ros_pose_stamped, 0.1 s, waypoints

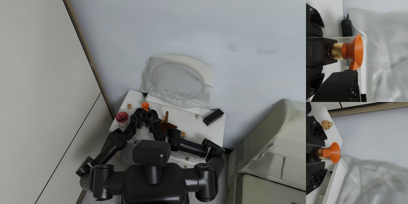R 503 27 101, 95 28 -16, 28 -96 -1, 31. L 566 44 17, 85 -49 -18, -49 -87 -1, 54. Camera -157 -5 1175, 57 0 -82, -3 -100 -2
right_pose: {position: {x: 0.5029, y: 0.0271, z: 0.1015}, orientation: {x: -0.756, y: -0.107, z: -0.639, w: 0.096}}
right_gripper: {position: 0.0306}
left_pose: {position: {x: 0.5659, y: 0.0445, z: 0.0173}, orientation: {x: 0.743, y: -0.199, z: 0.618, w: 0.161}}
left_gripper: {position: 0.0539}

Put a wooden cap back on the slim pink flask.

right_pose: {position: {x: 0.4675, y: 0.0211, z: 0.1087}, orientation: {x: -0.753, y: -0.113, z: -0.641, w: 0.094}}
right_gripper: {position: 0.0476}
left_pose: {position: {x: 0.5655, y: 0.0432, z: 0.0203}, orientation: {x: 0.742, y: -0.200, z: 0.619, w: 0.164}}
left_gripper: {position: 0.0628}
